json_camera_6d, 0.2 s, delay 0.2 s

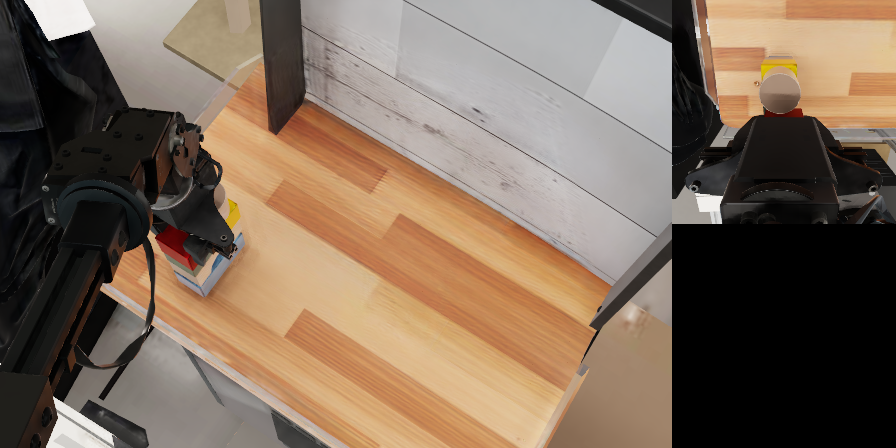R -114 7 705, 1 36 93, 84 51 -21, 31. Camera 773, 0 -36 -93
{"arm": {"position": [-0.114, 0.007, 0.705], "rotation": [0.548, -0.782, 0.297, 0.837, 0.507, -0.208], "gripper": 0.031}}

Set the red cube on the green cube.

{"arm": {"position": [-0.117, 0.005, 0.705], "rotation": [0.543, -0.783, 0.303, 0.840, 0.504, -0.202], "gripper": 0.019}}
